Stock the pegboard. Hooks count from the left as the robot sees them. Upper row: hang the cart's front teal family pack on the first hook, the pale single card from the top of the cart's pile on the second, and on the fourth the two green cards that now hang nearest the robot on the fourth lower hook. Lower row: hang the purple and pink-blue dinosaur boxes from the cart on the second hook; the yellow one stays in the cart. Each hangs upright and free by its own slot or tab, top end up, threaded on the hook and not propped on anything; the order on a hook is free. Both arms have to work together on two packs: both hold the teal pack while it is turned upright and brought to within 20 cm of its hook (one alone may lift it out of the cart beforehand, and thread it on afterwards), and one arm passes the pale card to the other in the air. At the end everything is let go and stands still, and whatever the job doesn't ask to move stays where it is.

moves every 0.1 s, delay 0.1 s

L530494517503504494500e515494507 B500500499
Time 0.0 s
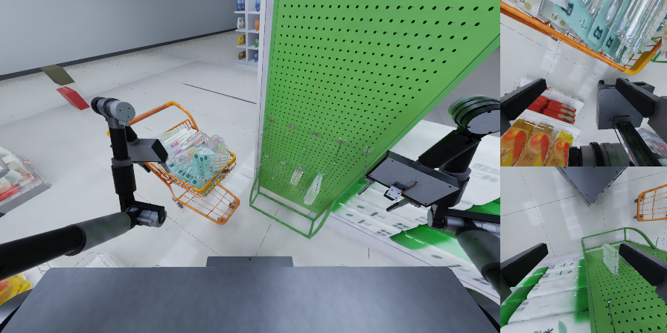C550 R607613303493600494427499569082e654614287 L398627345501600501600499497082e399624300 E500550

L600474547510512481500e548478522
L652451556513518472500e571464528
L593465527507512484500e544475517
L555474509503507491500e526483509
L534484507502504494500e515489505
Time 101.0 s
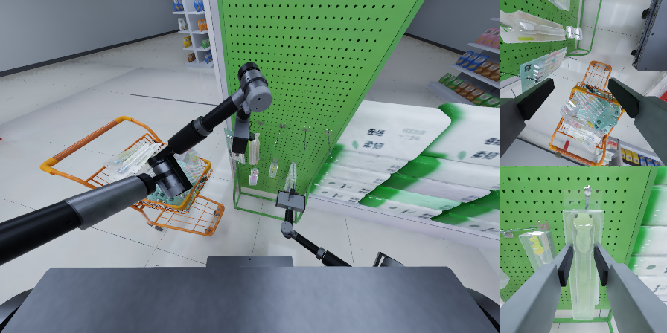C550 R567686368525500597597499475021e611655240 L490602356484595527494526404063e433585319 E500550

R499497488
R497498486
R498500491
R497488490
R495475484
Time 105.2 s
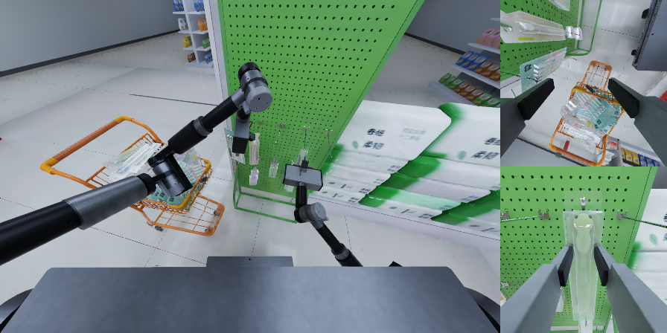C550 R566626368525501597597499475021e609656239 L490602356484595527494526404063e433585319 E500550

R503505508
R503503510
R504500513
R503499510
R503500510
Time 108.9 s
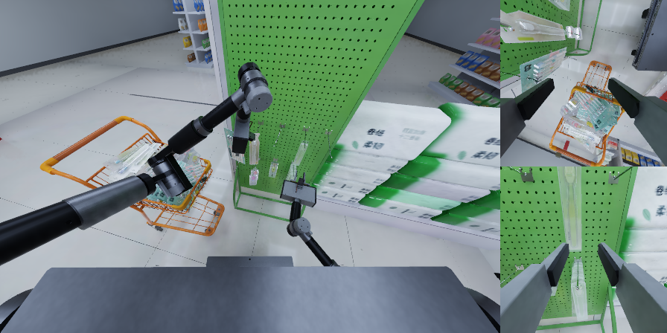C550 R568650361531501595595500469033e603656222 L490602356484595527494526404063e433585319 E500550

hold
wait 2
R500505500e501500499
R500520501e500500499
R499538502e498500499
R497550501500499499500e496500500
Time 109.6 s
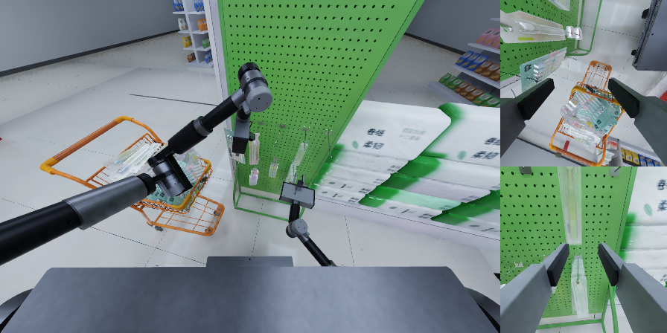C550 R569659361531500595595501469033e602656222 L490602356484595527494526404063e433585319 E500550

R495556498e495500500
R496557495499497498500e495500500
R495551494500496498500e496500499
R497541493500497499500e496500500
R496525495e498500500
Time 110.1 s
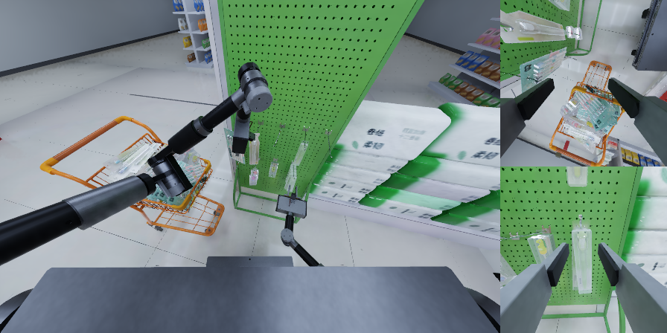C550 R566686359526500597597499474033e600656222 L490602356484595527494526404063e433585319 E500550

R499509498e500500500
hold
hold
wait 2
R504500517e501501512
R513500548e500500535
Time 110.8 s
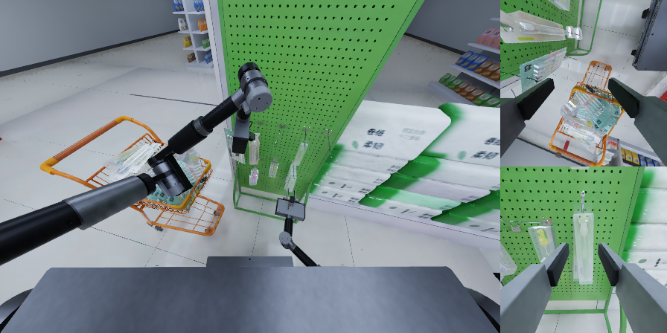C550 R566689364525500597597499475033e599656226 L490602356484595527494526404063e433585319 E500550

R515496554e499499539
R508495527e500499519
R502498506
hold
hold
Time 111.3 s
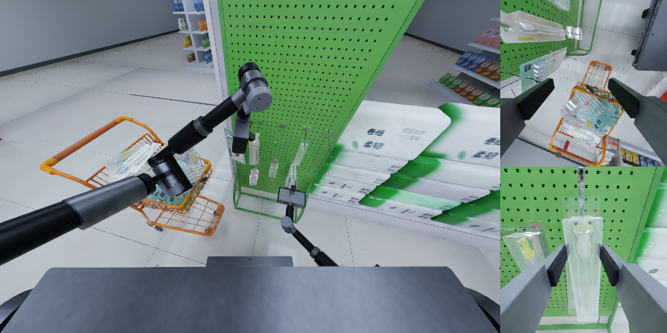C550 R570687375526499597597499474033e599656235 L490602356484595527494526404063e433585319 E500550

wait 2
R500503499
R500506499
R500504500500499500494
R500501500500499500494
R500500500500500500487
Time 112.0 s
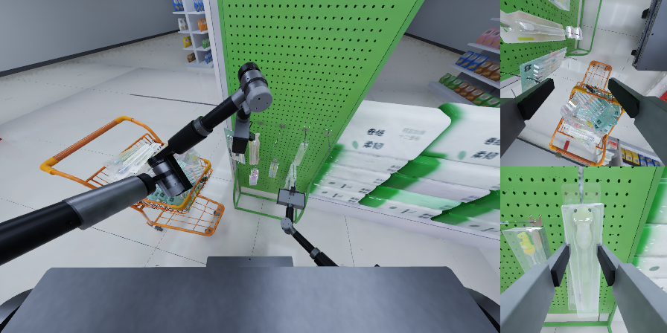C550 R570690375525500597597499475028e599656235 L490602356484595527494526404063e433585319 E500550

R500500500500500500487
R500500500500500500488
R500500500500500500494
R500500500500500500494
R499499495500500500494
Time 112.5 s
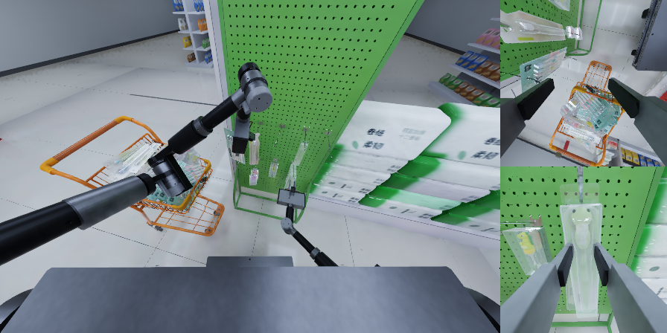C550 R570690375525500597597499475022e599656234 L490602356484595527494526404063e433585319 E500550

R498497491500500500504
R498497490
R498498490
R498496490
R498495490
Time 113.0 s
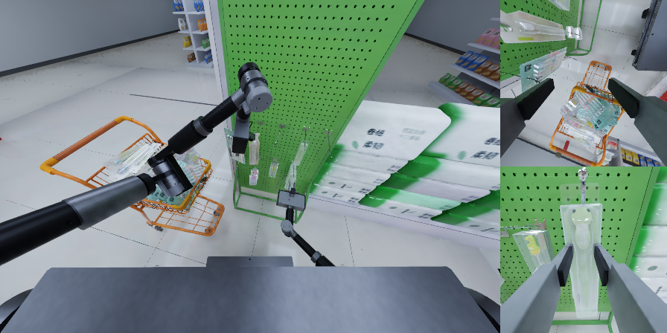C550 R568687370525499597597499475022e600657231 L490602356484595527494526404063e433585319 E500550

R497495490
R497495490
R497497488
R497498486
R498500491
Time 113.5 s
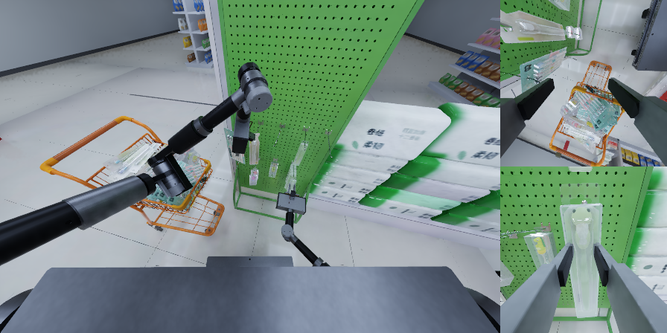C550 R567685364525499597597500475022e600657225 L490602356484595527494526404063e433585319 E500550

R498488490
R496475484
R497463489
R498456497
R499452500
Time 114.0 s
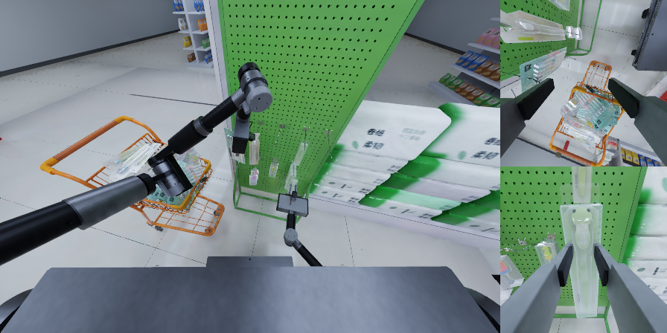C550 R565670359525499597597499475022e600656217 L490602356484595527494526404063e433585319 E500550

R499453500
R499452499
R499452499
R498452500
R498453500
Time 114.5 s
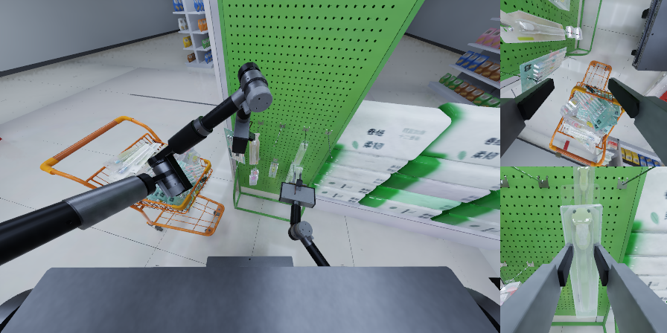C550 R564643359525499597597498475022e595655213 L490602356484595527494526404063e433585319 E500550

R500459504
R502466508
R502474507
R502481505
R501489503
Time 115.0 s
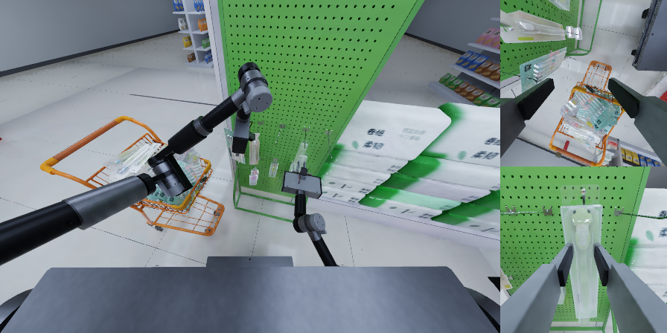C550 R564627361524500597597499476022e590655215 L490602356484595527494526404063e433585319 E500550

R501494501
R500498500
Re495499498
hold
hold
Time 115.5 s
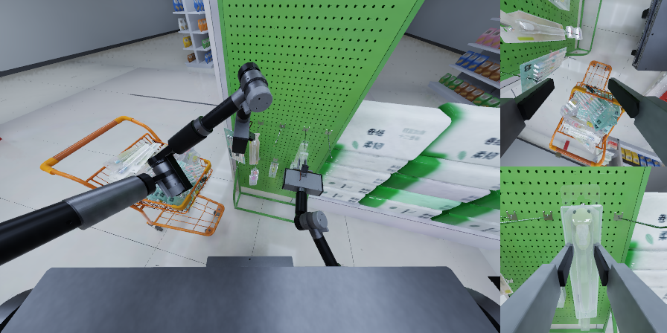C550 R565625362525499597597499475022e589655217 L490602356484595527494526404063e433585319 E500550

hold
hold
R502500506e499500505
R506500516e500501514
R507500517e501501515
R504499509e500501508
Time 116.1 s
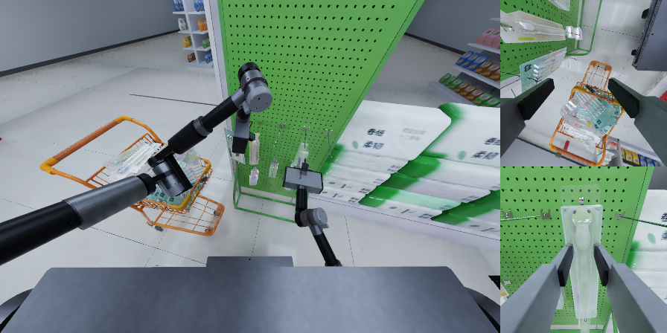C550 R566626366525500597597499475022e589655219 L490602356484595527494526404063e433585319 E500550

R501500502
hold
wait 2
R501502503
R502504506
R502505507
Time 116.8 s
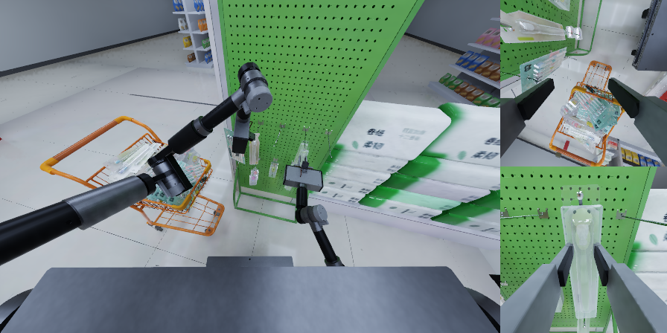C550 R567627368525500597597499475022e589656221 L490602356484595527494526404063e433585319 E500550

R502505508
R503503511
R504500513
R503499510
R502501504
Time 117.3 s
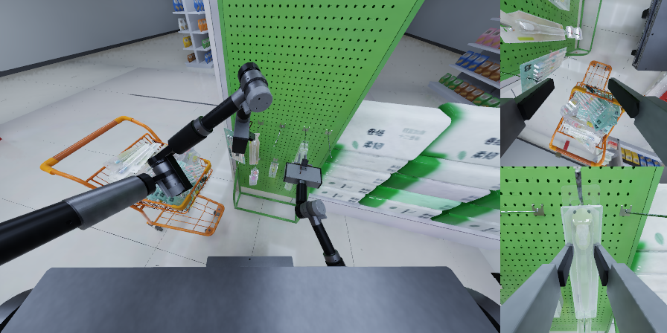C550 R568628374525499597597499475022e589656225 L490602356484595527494526404063e433585319 E500550

R501502501
R500501500500500500523
R500501500500500500523
R500501500500500500505
hold
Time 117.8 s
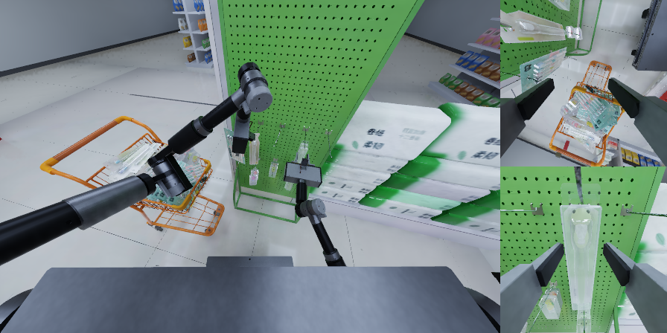C550 R568628374525499597597499475045e590656226 L490602356484595527494526404063e433585319 E500550

hold
hold
R500499499
R499498498
R497493489
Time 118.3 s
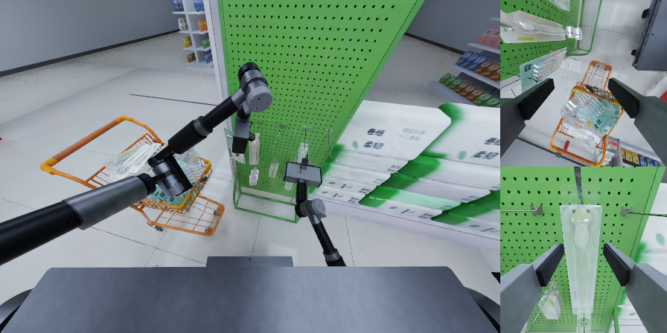C550 R568628374525499597597499475045e589656224 L490602356484595527494526404063e433585319 E500550

R495488481
R493484475
R492480471
R495489483e491498485
R499498496e494499494
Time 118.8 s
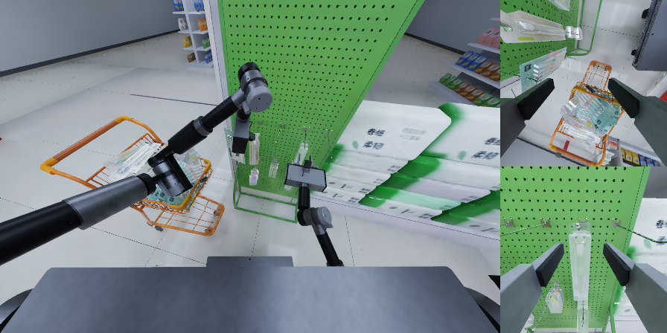C550 R565619363525498597597499475045e588655219 L490602356484595527494526404063e433585319 E500550

hold
hold
hold
hold
hold
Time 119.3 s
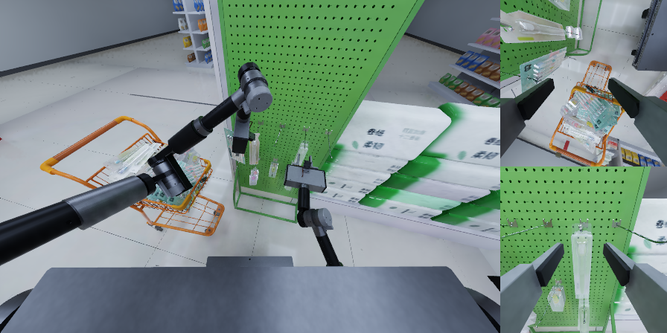C550 R566620363525499597597499475045e586655217 L490602356484595527494526404063e433585319 E500550

hold
hold
hold
hold
hold
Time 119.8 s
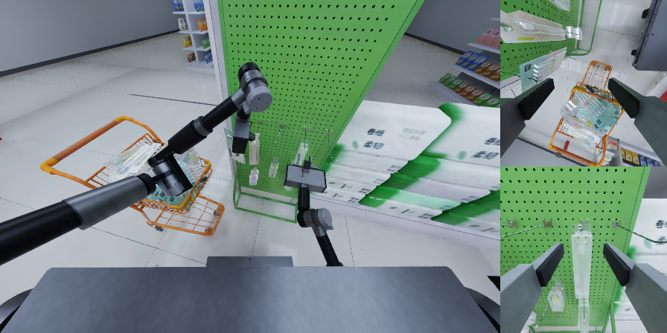C550 R566620363525499597597499475045e586655217 L490602356484595527494526404063e433585319 E500550

hold
hold
hold
hold
hold
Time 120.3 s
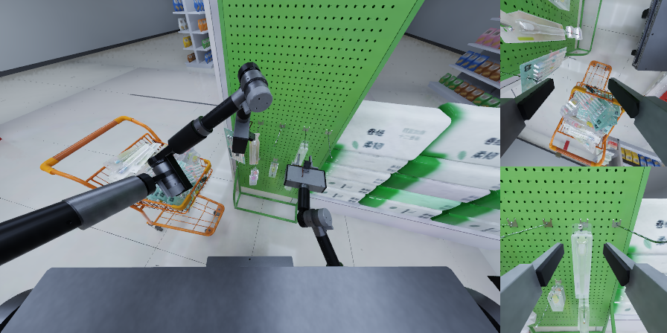C550 R566620363525499597597499475045e586655217 L490602356484595527494526404063e433585319 E500550

done
